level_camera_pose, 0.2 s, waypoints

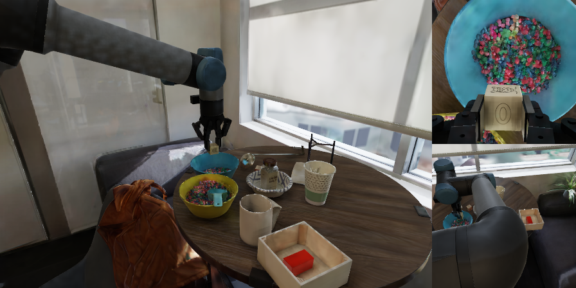R -20 313 789, -1 100 0, 92 1 40, 28. Camera 461, -1 37 93, 100 3 0
R495578447499600500592501540028

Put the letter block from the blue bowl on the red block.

R504575430500600500592500540000
